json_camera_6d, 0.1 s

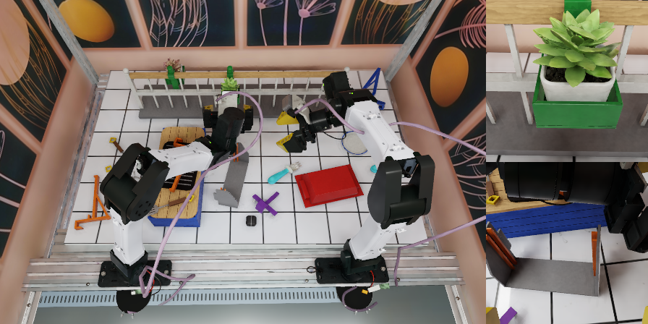R 105 -82 878, -87 24 43, 7 -81 58, 74. L -46 -168 995, -1 -69 73, 100 -1 0, 92. Camera 945, 0 -48 -88
{"right": {"position": [0.105, -0.082, 0.878], "rotation": [-0.488, -0.534, -0.691, 0.067, -0.812, 0.580], "gripper": 0.074}, "left": {"position": [-0.046, -0.168, 0.995], "rotation": [-0.010, -0.728, -0.686, 1.000, -0.011, -0.003], "gripper": 0.092}}

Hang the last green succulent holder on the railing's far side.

{"right": {"position": [0.105, -0.082, 0.878], "rotation": [-0.488, -0.534, -0.690, 0.066, -0.811, 0.581], "gripper": 0.074}, "left": {"position": [-0.040, -0.173, 0.999], "rotation": [-0.019, -0.716, -0.698, 1.000, -0.017, -0.010], "gripper": 0.093}}
